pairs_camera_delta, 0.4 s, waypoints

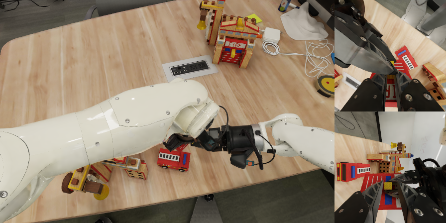R 83 84 614, -97 11 23, -26 -50 -82, 29. L 60 72 627, 8 34 94, -70 69 -19, 14. Camera 744, 0 -51 -86

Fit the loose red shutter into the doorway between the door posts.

R: position x=+24 y=-2 z=-6 rotation rx=+0.0 ry=+0.1 rz=-0.2 grip=-1 | L: position x=-5 y=-2 z=-5 rotation rx=-0.2 ry=-1.7 rz=-1.2 grip=-14
